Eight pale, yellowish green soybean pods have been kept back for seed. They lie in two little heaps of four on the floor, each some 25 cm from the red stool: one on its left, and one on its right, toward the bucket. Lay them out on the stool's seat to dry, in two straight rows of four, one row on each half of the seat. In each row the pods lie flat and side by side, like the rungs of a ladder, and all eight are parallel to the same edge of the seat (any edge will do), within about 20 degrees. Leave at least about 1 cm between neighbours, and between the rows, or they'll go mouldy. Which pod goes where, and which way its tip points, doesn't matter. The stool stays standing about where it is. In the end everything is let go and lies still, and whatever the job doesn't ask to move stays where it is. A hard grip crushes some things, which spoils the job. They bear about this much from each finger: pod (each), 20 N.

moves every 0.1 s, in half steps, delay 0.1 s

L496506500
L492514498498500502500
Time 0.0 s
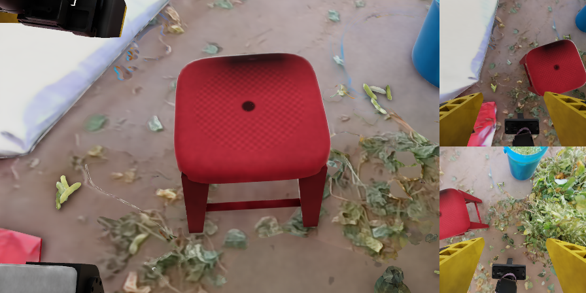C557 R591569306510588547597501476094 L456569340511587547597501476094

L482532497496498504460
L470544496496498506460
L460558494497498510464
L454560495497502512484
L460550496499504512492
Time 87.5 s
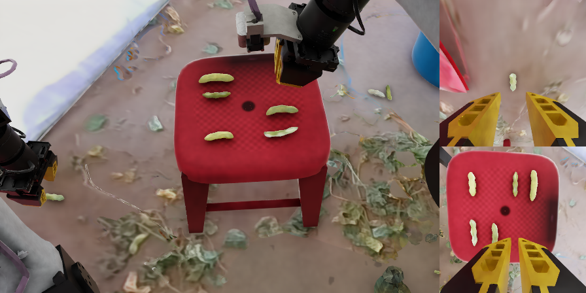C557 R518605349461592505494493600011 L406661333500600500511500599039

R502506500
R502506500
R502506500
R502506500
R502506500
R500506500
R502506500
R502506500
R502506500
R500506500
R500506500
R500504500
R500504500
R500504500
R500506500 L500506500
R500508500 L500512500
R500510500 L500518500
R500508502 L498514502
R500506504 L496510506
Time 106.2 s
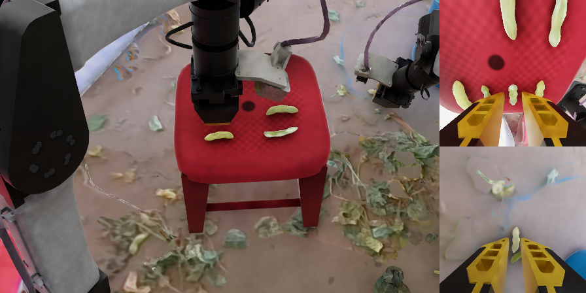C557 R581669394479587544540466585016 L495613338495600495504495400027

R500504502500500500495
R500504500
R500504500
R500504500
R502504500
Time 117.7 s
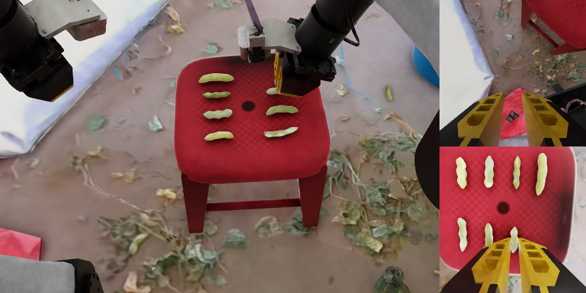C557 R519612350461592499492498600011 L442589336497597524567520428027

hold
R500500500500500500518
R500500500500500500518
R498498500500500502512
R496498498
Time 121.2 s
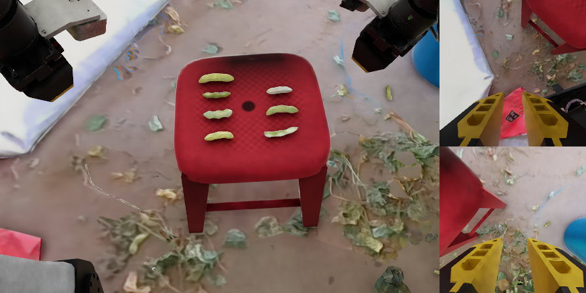C557 R557615368477594527572498569037 L442589336497597524567520428027

R574578560502562498500
R574576562504562498500
R555556549504546496500
R555554549506546496500
R557556551508548498500
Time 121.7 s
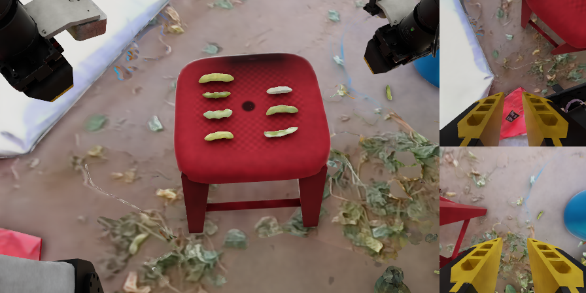C557 R568626375486594532590499543037 L442589336497597524567520428027

R551548545508540498500
R557560547508542498500
R563566550508546498500
R555560547508542498500
R555566551508542498500
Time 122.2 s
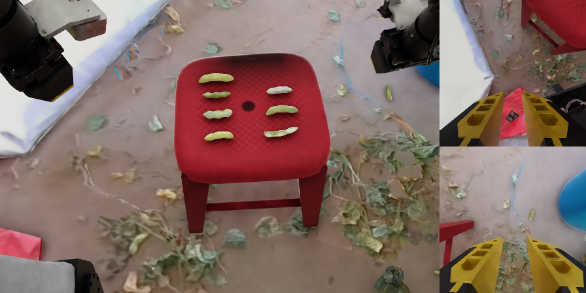C557 R575635381492593537598500521037 L442589336497597524567520428027

R558560557510542497500
R558552565514542495500
R558558563514540495500
R554562557514538495500
R547560551512534497500
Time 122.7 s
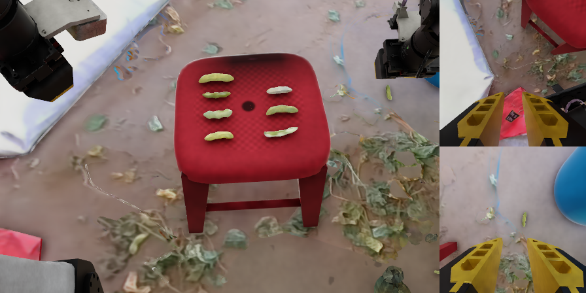C557 R582648388498592539600502501037 L442589336497597524567520428027

R539542542512526495500
R532534536510520495500
R528526532510514493500
R526526532509510491500
R526530527508510492500
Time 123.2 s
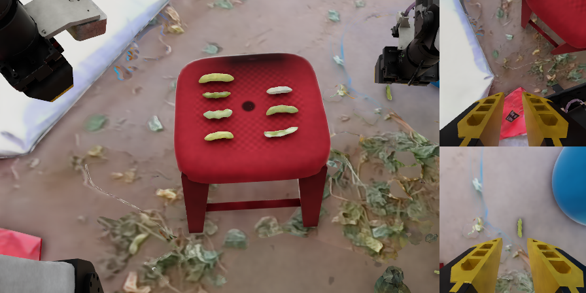C557 R585657393501591541600503491037 L442589336497597524567520428027

R525526521506508492500
R523524521506508492500
R523520521508508492500
R523520521508508492500
R523518517506508494500
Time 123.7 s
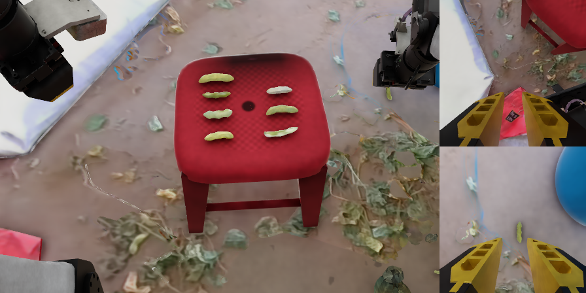C557 R586660394501591542599503490037 L442589336497597524567520428027

R521522515506508494500
R521522515506508494500
R521518515506508494500
R519518513504508494500
R519518511504506494500
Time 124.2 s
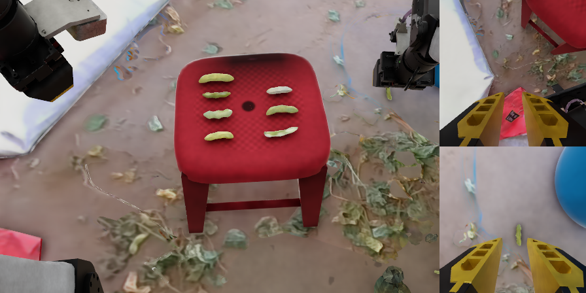C557 R586661395501590543599503490037 L442589336497597524567520428027

R519516511504506494500
R519512511504506492500
R519510511504506492500
R517508511504506494500
R512504507504506496500
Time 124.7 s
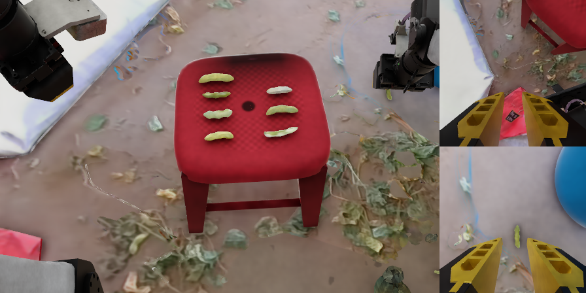C557 R587663395503590543599502489037 L442589336497597524567520428027

R508498506
R504496504
hold
hold
hold
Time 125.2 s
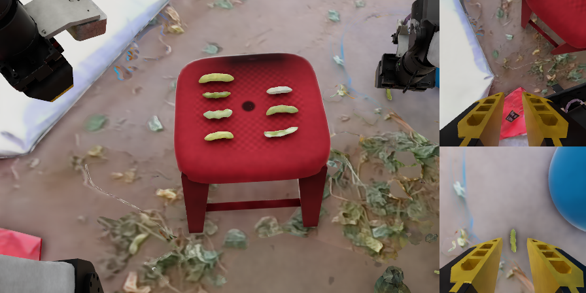C557 R589664396506589544599500486037 L442589336497597524567520428027

R498500496
R498500498
R498500496
R498500498
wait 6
R498506498498498500490
R496512496498498502490
R498510498498498502493
R498516498
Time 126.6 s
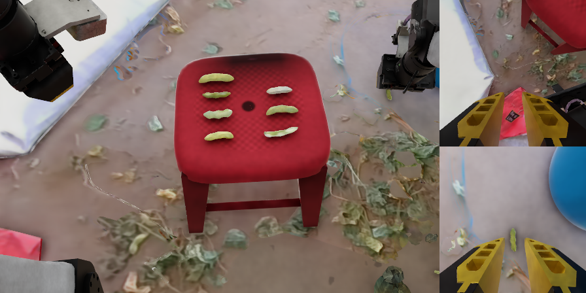C557 R589664396506590544599500486030 L442589336497597524567520428027

R496522498
R496522498
R498528498
R498534498
R498534498
R496534498
R496532498
R496528498
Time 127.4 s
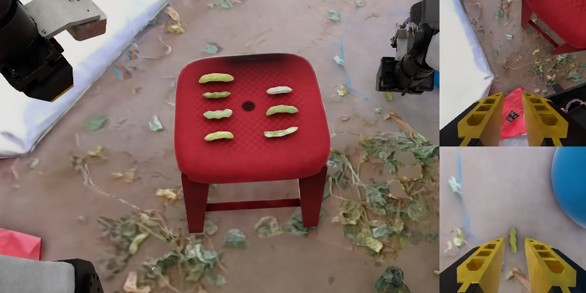C557 R589666395506590543599500486030 L442589336497597524567520428027

R498528498
R498524498
R498524500
R496524498
R498524498
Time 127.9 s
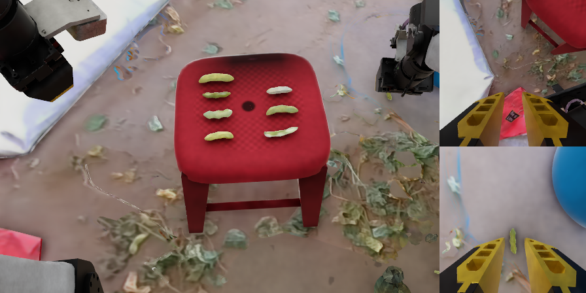C557 R589666395506590543599500486030 L442589336497597524567520428027

R498520498
R498514498
R498504500
hold
R500496502
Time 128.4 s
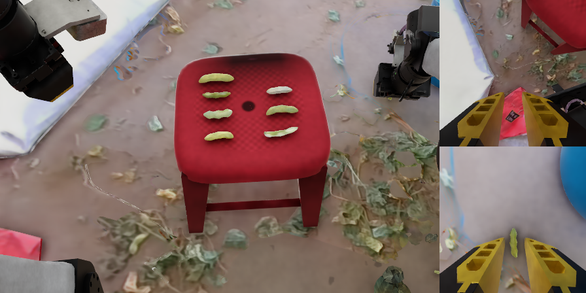C557 R588670395505590543599501487030 L442589336497597524567520428027

hold
hold
hold
R500498500498500500478
R500498500498500500478
R500498500498500500489
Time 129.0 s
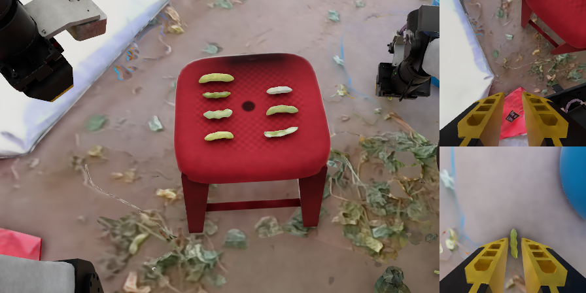C557 R588670395505590543599501487015 L442589336497597524567520428027

hold
R502496500
R502496502
hold
hold
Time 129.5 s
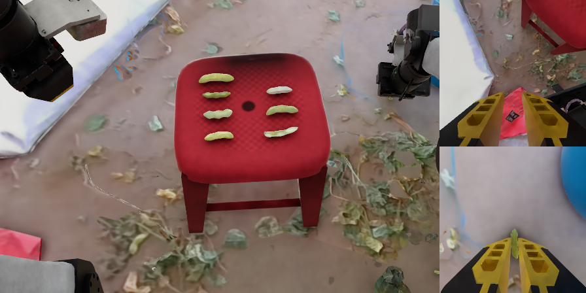C557 R588669395504590543599501487010 L442589336497597524567520428027

hold
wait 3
R500476504504500500500
R502454508506500500500
R500430502506496498500
R496406498504492498500
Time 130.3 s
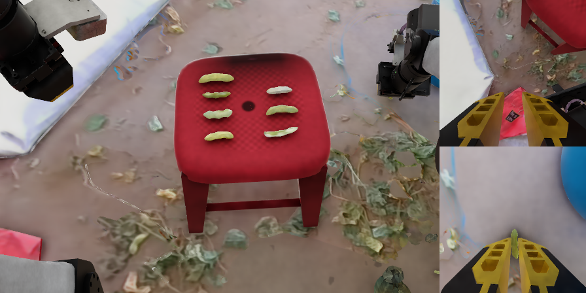C557 R588669395504591542599501487010 L442589336497597524567520428027

R487372485504480496500
R479342477504470496500
R481360483506474496500
R471364478508468496500
R458382462502460496500
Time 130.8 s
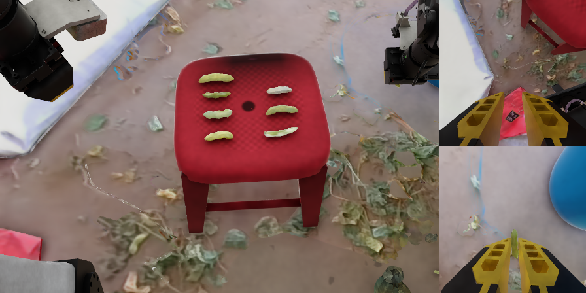C557 R587654392502591542600499497010 L442589336497597524567520428027

R445394445496452496500
R435388448500446498500
R427386450502442498500
R423388451504440498500
R423396453504440498500
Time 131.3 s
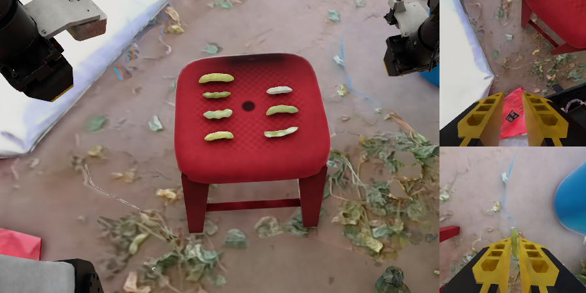C557 R579639384493592539597497524010 L442589336497597524567520428027

R423406449504440500500
R423412449502440500500
R423416447502440502500
R421414447504442502500
R419408451508442502500
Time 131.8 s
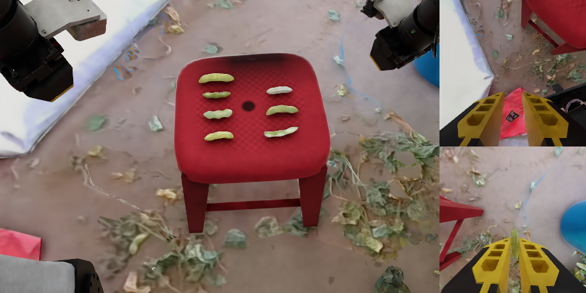C557 R567627377482592533583496556010 L442589336497597524567520428027

R419402453510442503500
R417400455512440503500
R417402455512442505500
R415404453512442505500
R413406451512442507500
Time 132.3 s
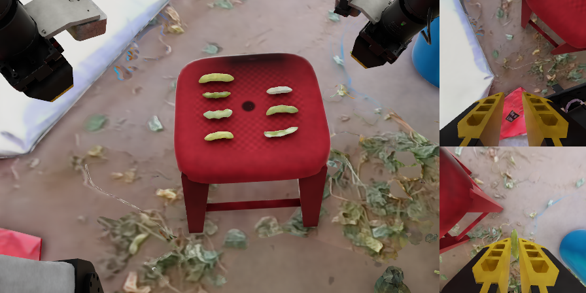C557 R554618372472592527560495580010 L442589336497597524567520428027

R411406449512442507500
R409410447512442507500
R407414446513442509500
R431432454508458508500
R431440454506460508500
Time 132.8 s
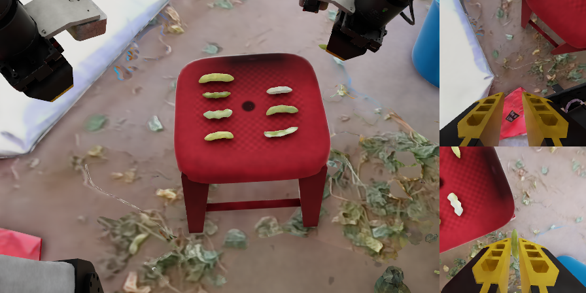C557 R538608367462590521530490595010 L442589336497597524567520428027

R427448456504458508500
R438456462504466508500
R430478464503466510500
R436502462496470508500
R442504467498472506500
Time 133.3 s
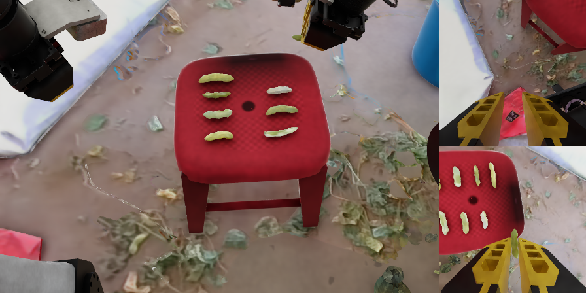C557 R527600363456588519510483598010 L442589336497597524567520428027

R450514471494478506500
R458522474492484504500
R467528480490490505500
R473530484490492505500
R477522487492494504500
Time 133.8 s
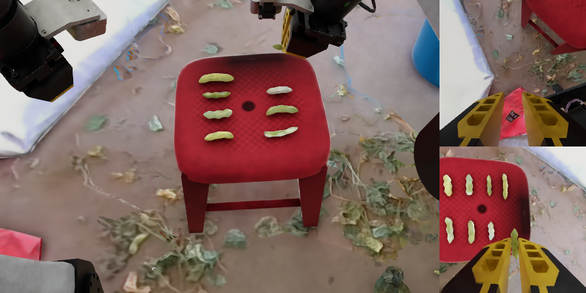C557 R520602360454588515500484599010 L442589336497597524567520428027

R479520489494494504500
R481520489494496504500
R483522487494496506500
R483520489496496506500
R485512489498496506500
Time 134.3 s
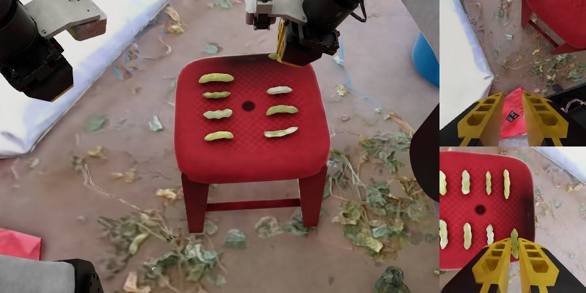C557 R519607360455588511499487599010 L442589336497597524567520428027

R485494491500496506500
R485484491502496506500
R485480489502496506500
R485480489502496506500
R485482489502496506500
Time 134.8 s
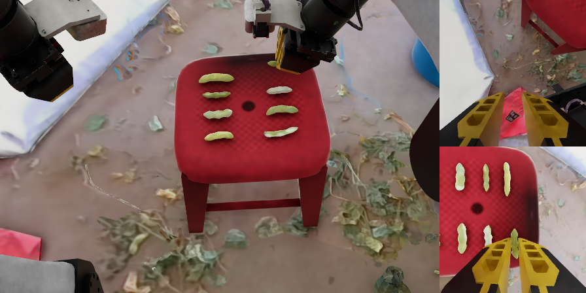C557 R519609360455589511499487599010 L442589336497597524567520428027

R487482489500496506500
R493482490
R498480492
R500482494
R502486494
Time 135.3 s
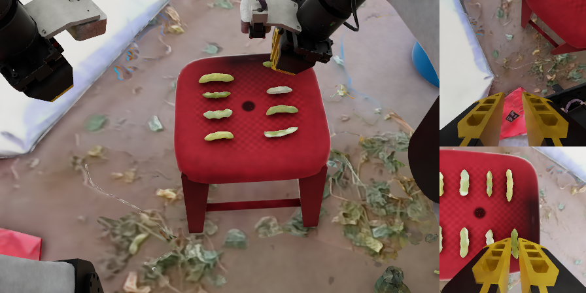C557 R517609359452587510497487599010 L442589336497597524567520428027

R502492496
hold
R502504500
R502504500
R502504502
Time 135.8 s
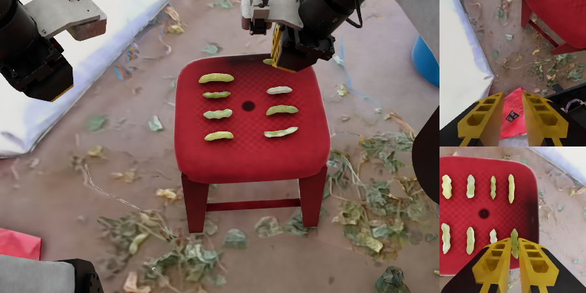C557 R517607358452587510497487599010 L442589336497597524567520428027

R502504504
R502504504
R500504504
R502504504
R500504504
R500504504
R500504504
R502504502
R502506502
R500506502
R500514502498502500500
R500520504496504498500
R502522502
R502528500492504498500
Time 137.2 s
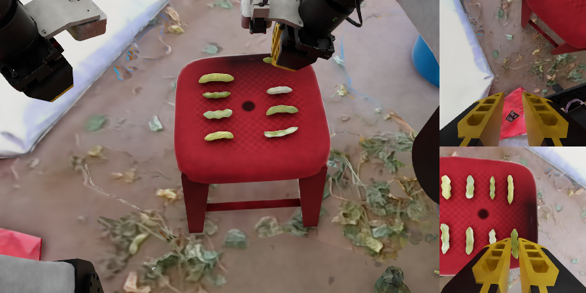C557 R517606359452587511497486599010 L442589336497597524567520428027

R502534500490504499500
R502536500490504499500
R502538500488504497500
R502538498488504497500
R502536498488504497500
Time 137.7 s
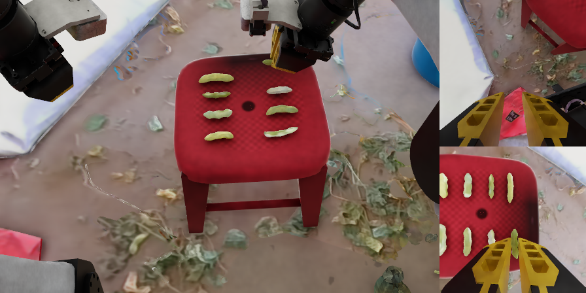C557 R517608359452587510497487599010 L442589336497597524567520428027

R502530498490504499500
R502524496492504498500
R502520496492504498500
R502520496492504498500
R502520496492504498500
R502520496492504498500
R502520496492504498500
R502520496492504498500
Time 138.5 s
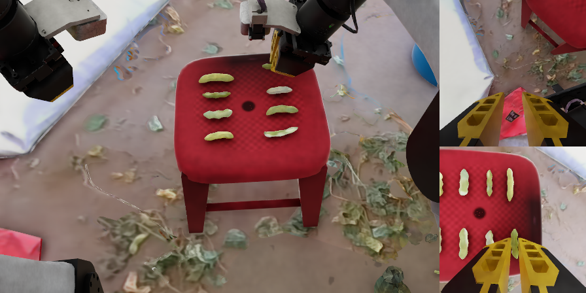C557 R517610359452588508497489599010 L442589336497597524567520428027

R504518496494504498500
R502514496
R502506498
R500496504
R500496504
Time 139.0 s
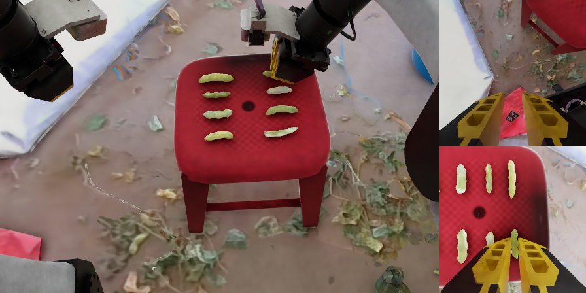C557 R517613358453588505499494600010 L442589336497597524567520428027

R500496504
R500496504
R502496502
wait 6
R500496500
hold
hold
hold
R500496500500500500518
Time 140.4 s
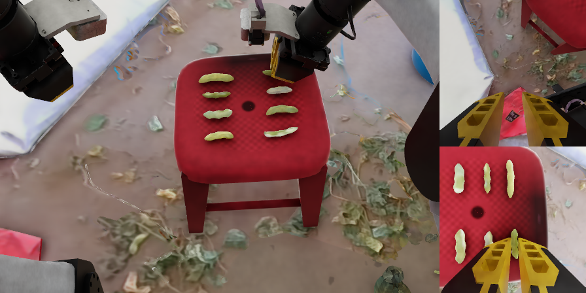C557 R517613359453588506499493600010 L442589336497597524567520428027

R500496500500500500518
R500496500500500500512
hold
hold
hold
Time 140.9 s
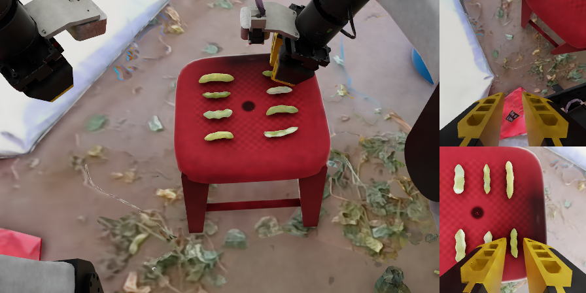C557 R517613359453588507499492600025 L442589336497597524567520428027

R502484498502500500500
R502466498504500502500
R518452497506502496500
R532446498508504492500
R558452497511510479500
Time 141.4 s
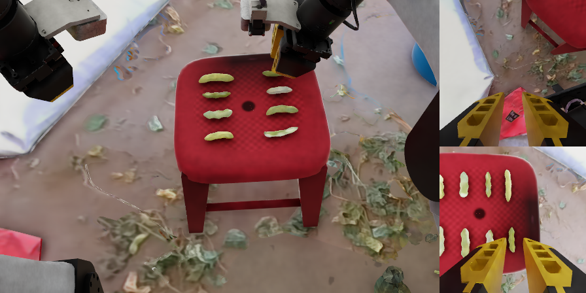C557 R517608360453588510500489599025 L442589336497597524567520428027

R580462495514514471500
R570472494513512475500
R572466496516514471500
R574464504522514469500
R589468507524518462500
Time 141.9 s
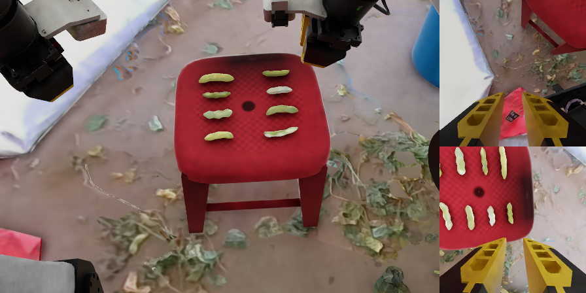C557 R529603359468593517505483598025 L442589336497597524567520428027

R599466508528520460500
R575470514524516470500
R569468512521514475500
R561468512517514481500
R560474506515514483500
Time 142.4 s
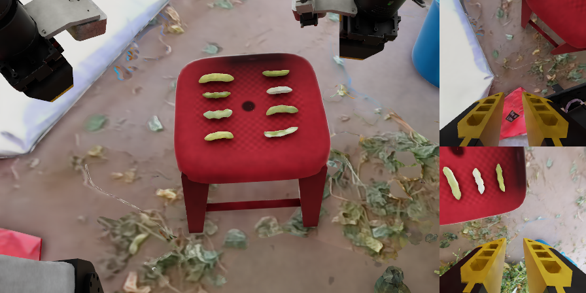C557 R543599359488595529510472595025 L442589336497597524567520428027

R548476503511510487500
R544466499509510491500
R540456500510508495500
R532452498508506498500
R524452495508504498500
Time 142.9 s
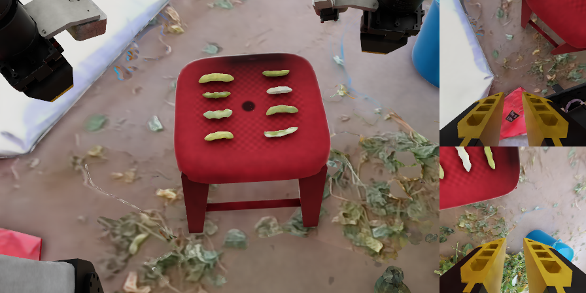C557 R551596360495594532515468594025 L442589336497597524567520428027

R512462493
R506476492
R504482494
R504490496
R502496498
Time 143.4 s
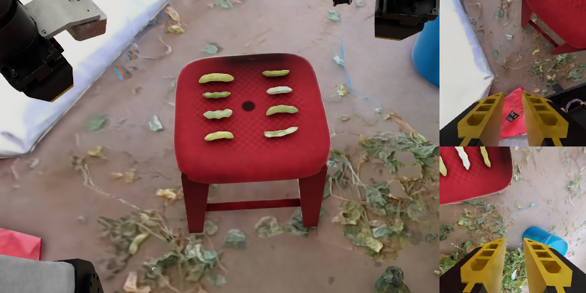C557 R553590359496594535516466593025 L442589336497597524567520428027

R502498498
R502496500
R502496500
R502496500
hold
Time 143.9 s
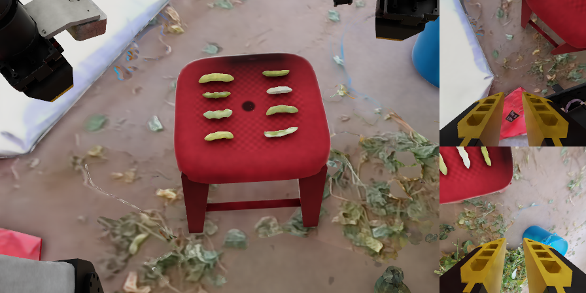C557 R554590359497594535516466593025 L442589336497597524567520428027

hold
hold
hold
hold
hold
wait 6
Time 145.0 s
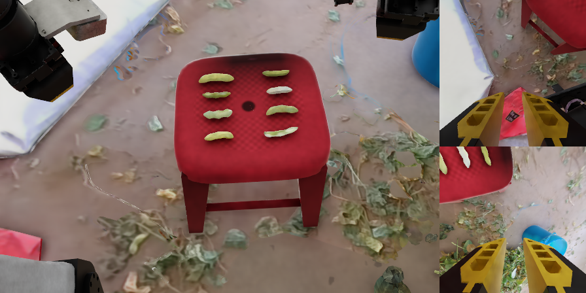C557 R554590359497594535516466593025 L442589336497597524567520428027

done
